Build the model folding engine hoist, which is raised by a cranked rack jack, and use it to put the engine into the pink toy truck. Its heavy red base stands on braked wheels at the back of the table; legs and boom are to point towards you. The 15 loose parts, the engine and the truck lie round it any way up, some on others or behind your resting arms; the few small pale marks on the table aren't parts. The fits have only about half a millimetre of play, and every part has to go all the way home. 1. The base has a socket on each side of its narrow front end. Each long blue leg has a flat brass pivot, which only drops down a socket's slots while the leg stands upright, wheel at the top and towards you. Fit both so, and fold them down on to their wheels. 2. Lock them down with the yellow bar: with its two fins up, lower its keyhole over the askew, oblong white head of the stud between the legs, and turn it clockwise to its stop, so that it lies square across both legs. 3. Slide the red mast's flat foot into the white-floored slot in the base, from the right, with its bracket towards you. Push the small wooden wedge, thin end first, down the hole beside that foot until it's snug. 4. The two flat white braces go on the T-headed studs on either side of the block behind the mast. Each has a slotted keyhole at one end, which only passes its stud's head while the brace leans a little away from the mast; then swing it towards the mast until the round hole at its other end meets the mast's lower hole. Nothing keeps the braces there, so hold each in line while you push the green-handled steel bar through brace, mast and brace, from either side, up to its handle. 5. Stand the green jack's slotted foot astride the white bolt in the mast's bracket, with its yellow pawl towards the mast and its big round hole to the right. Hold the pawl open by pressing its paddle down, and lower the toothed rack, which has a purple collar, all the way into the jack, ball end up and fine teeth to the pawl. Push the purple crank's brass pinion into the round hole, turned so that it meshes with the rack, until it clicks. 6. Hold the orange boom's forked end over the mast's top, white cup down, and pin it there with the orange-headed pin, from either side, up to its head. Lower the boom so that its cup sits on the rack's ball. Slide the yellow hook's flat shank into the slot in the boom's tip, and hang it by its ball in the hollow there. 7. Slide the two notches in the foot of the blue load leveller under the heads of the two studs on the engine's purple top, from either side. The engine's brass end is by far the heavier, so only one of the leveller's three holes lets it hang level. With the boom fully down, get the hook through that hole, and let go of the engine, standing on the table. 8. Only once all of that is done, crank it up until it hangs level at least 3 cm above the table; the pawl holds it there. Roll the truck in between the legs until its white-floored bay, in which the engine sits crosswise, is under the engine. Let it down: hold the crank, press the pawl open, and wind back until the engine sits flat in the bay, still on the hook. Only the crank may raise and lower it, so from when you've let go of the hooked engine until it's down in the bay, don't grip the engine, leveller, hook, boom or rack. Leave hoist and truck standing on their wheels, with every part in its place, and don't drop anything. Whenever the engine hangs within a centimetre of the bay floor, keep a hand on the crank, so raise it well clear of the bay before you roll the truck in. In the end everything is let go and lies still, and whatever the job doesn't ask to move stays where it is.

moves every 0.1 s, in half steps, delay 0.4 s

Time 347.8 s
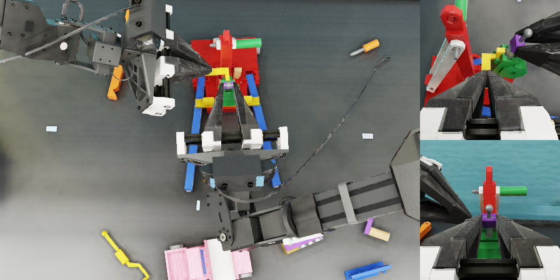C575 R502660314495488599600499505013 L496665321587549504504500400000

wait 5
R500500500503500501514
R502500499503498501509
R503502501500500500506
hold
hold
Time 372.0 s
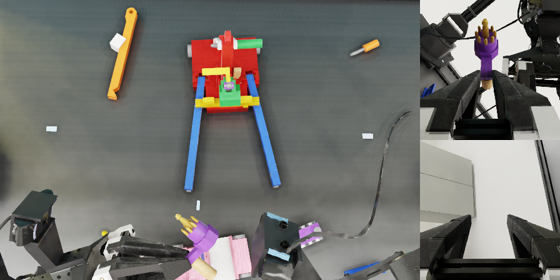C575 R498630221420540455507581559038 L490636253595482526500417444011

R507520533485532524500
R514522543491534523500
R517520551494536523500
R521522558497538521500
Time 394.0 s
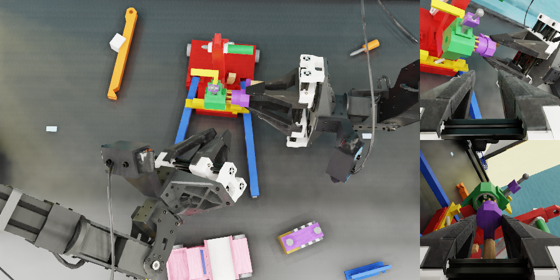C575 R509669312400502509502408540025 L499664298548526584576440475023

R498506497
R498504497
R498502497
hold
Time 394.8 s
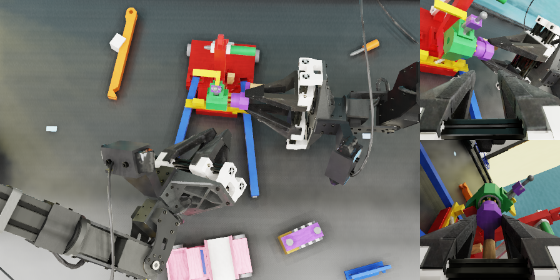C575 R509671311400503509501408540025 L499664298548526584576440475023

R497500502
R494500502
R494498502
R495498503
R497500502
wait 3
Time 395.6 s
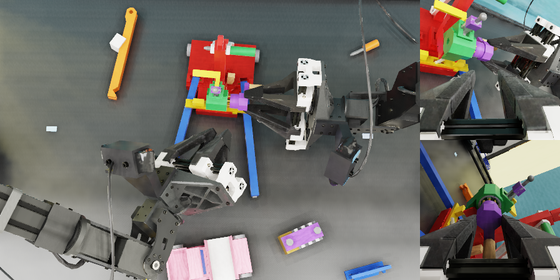C575 R508671311400503508501408539025 L499664298548526584576440475023

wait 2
R497498499
R498498501501502502490
R497496502
R499496506
R498498501
R497498499
R496500498
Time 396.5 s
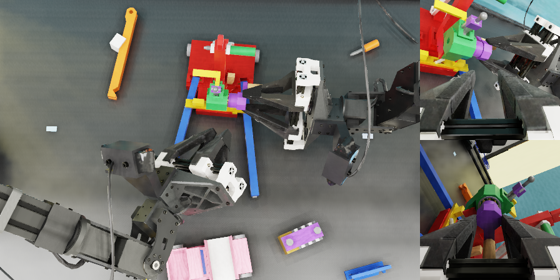C575 R508671311400502509501408539025 L499664298548526584576440475023

R496498498
R496496498
R497496495
R498494501
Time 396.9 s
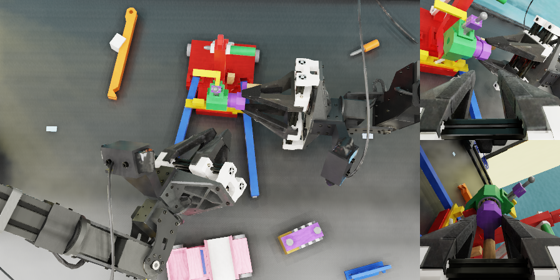C575 R507671311400502509502408539025 L499664298548526584576440475023

R497494502
R499496506
R498498504
R498498504
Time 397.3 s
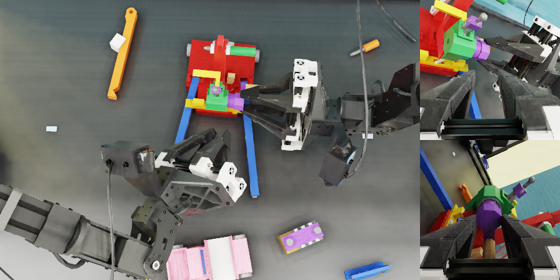C575 R507671311400502509502408539025 L499664298548526584576440475023

R499498503
R501500504
hold
R502498503
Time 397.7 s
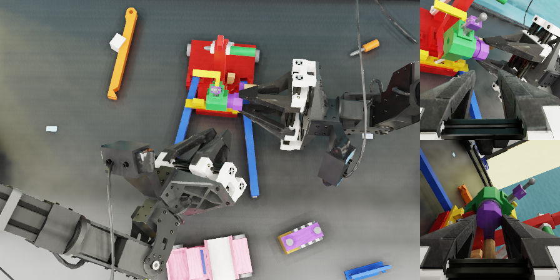C575 R506671311400502509502408539025 L499664298548526584576440475023

hold
hold
R501498504
hold
hold
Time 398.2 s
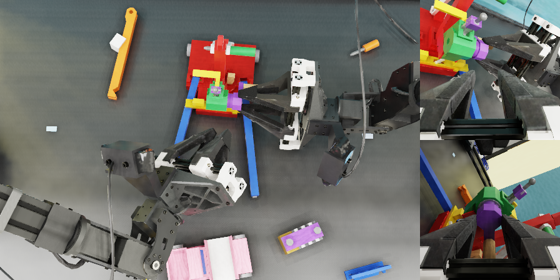C575 R506671311400502509502408539025 L499664298548526584576440475023

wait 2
R497498499
R494498499
R492500498
R490502499
R490502499
R489502498
R492504495
R495504496
R497506495
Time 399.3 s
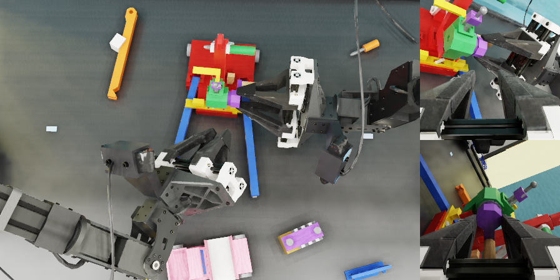C575 R505670312400501509503408538025 L499664298548526584576440475023

R496504498
R498504497
R499504496
R498502497
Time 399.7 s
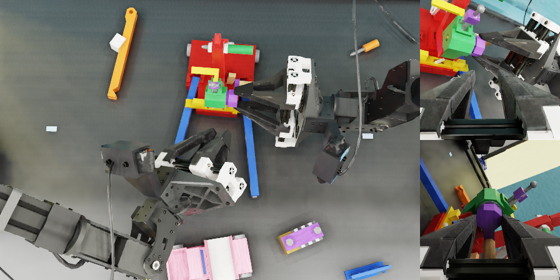C575 R504670312400501509503408538025 L499664298548526584576440475023

R501504497
hold
hold
hold
R500502500499500498514
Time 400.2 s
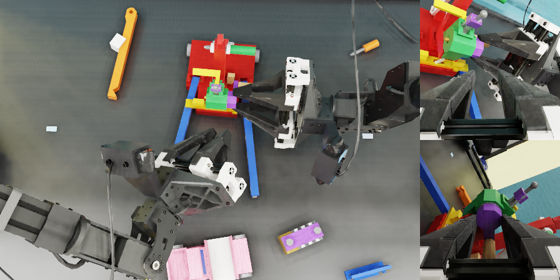C575 R504670311400502509502408539025 L499664298548526584576440475023

R501500502497500499509
R500500500500500500507
hold
hold
hold
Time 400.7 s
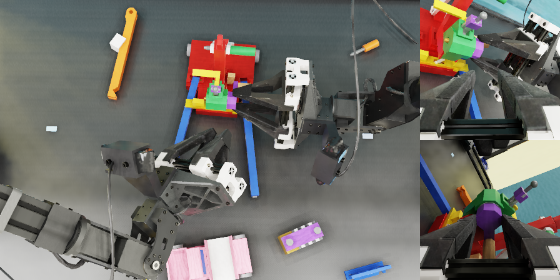C575 R504671311400502509502408539030 L499664298548526584576440475023

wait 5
R521498499 L504496499502508503513
R543498500 L510492501503514505513
R567488500501494497500 L514488500507522510508
R578476502502490496500 L517486501509528513500
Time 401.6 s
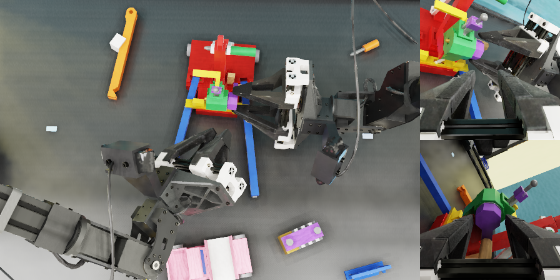C575 R504671311400502509502408539034 L499664298548526584576440475023

R579474504507484493500 L519484500513534516500
R578476502511478488500 L520484501515538519500
R579486504516476480500 L518486495516540521500
R580496502521478474500 L517488494516540521500
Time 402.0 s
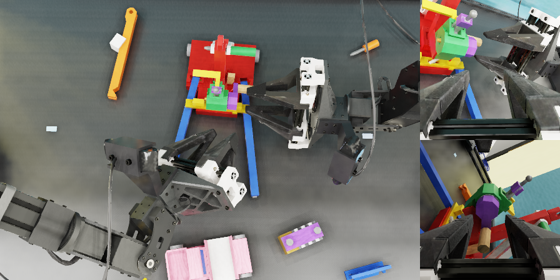C575 R511669311400502507500408538034 L501663297555527579576445466036

R582512501524482470500 L513492491518538520500
R580520502522486469500 L512494492518538520500
R569526503519490471500 L508498490519536518500
R556526502515494476500 L507498488519536518500
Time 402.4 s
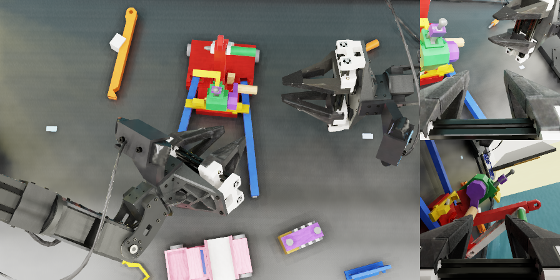C575 R524665313401509495490405529034 L504661296568528568572457445036

R534520497506498484500 L504502488520536520500
R518514495499500491500 L501502487520536520500
R508510495 L499504491522534519500
R505508497 L498506489522534519500
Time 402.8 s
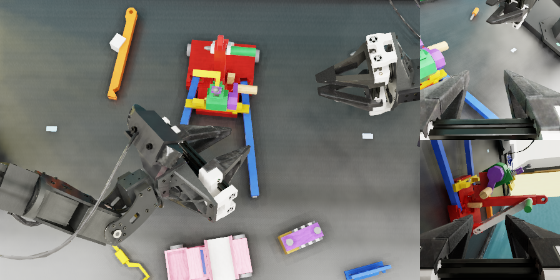C575 R536666315404526491473405512034 L506660293579530553561473425036

R504508499 L493512490523534521500
R503508498 L493512490523534521500
R504508499 L492512491523534521500
R502506499 L489514490523534521500
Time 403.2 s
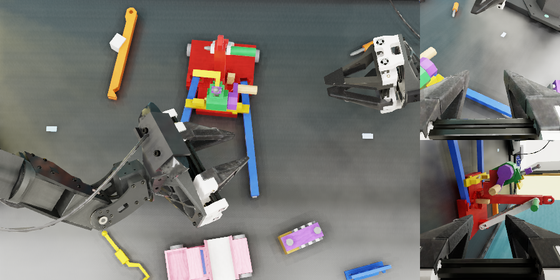C575 R539667315405531490469405509034 L507661290585534539545491411036

L486516493523534521500
L484518494523534521500
L484518498525532520500
L482522498525532520500
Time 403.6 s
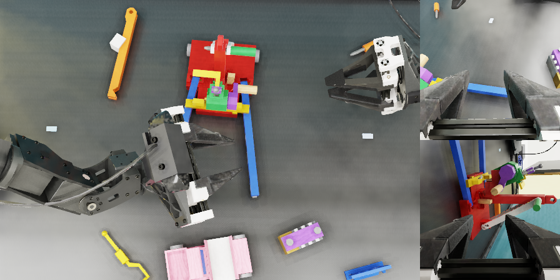C575 R539668314406531491468406510034 L505663288588541526524509403036

L479524501523530521500
L478526503524530522500
L477526508524530522500
L475526509523530521500
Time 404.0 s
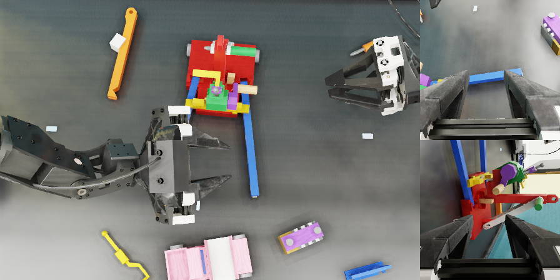C575 R539668315406532491467406511034 L503666286586548514501526403036

L473528510524530522500
L471528514526530521500
L470528517524528522500
L468530521525528524500
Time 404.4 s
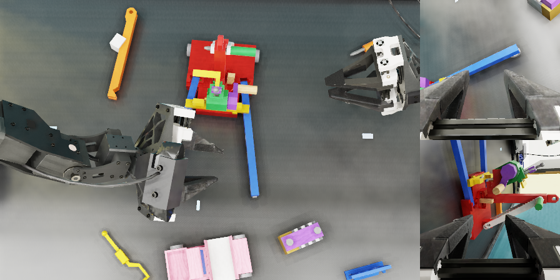C575 R539668315406532491467406511034 L499670286582558505477540411036

L469526525525528524500
L468526528525528524500
L468526531523526524500
L465526535523526524500
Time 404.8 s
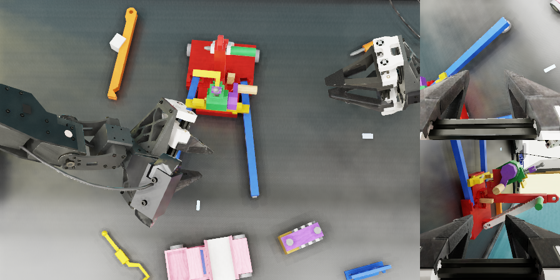C575 R539668315406532491467406511034 L494674288574567500455549425036

L464524540522524526500
L464524543522524526500
L464522547525524527500
L468518550524524525500
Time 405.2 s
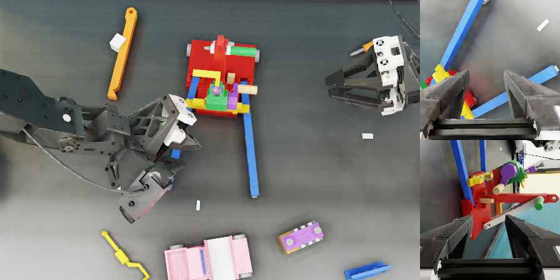C575 R539668315406532491467406511034 L488679292564577499435553445036

L468514554525524527500
L468512557523524528500
L467508562523522528500
L463510565521522529500
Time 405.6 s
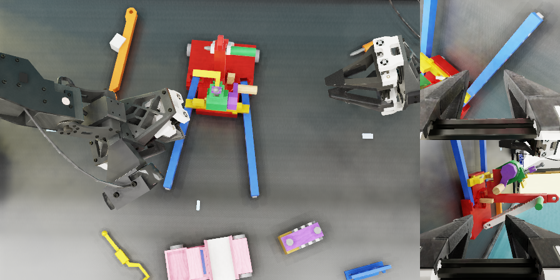C575 R539668315406532491467406511034 L480683299550587501419547466036

L462506570522520531500
L462506573521520532500
L458506575520518535500
L460504574519516533500
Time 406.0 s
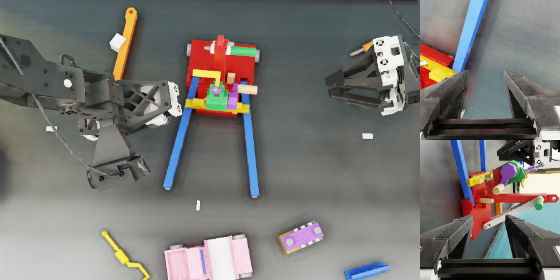C575 R539668315406532491467406511034 L473686308535593508407536488036

L472506552514510525500
L476504544510508520500
L480502539508506519500
L480502539508506519500
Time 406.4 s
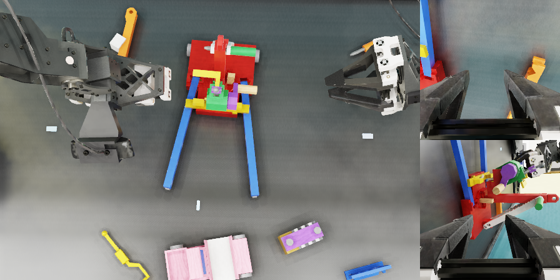C575 R539668315406532491467406511034 L466685320519597518402518506036

L484502537506502517500
L490504525505502511500
L491506520501500509500
L493506519501500509500
